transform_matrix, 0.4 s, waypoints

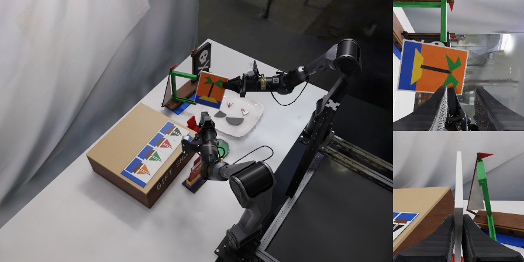R 360 -142 228, 87 47 -14, 42 -87 -27, 6. L 318 64 250, 67 -75 0, 0 0 100, 26. Camera -109 693 1158, 36 -49 -79, -81 -59 0
right matrix: 0.244 0.422 0.873 0.360 -0.176 -0.866 0.468 -0.142 0.954 -0.268 -0.137 0.228; gripper: 0.006
left matrix: 0.745 0.005 0.667 0.318 0.667 0.003 -0.745 0.064 -0.005 1.000 -0.001 0.250; gripper: 0.026

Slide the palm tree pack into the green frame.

right matrix: 0.196 0.349 0.917 0.362 0.009 -0.935 0.354 -0.159 0.981 -0.061 -0.186 0.182; gripper: 0.000
left matrix: 0.746 0.005 0.666 0.318 0.666 0.003 -0.746 0.063 -0.005 1.000 -0.001 0.250; gripper: 0.027
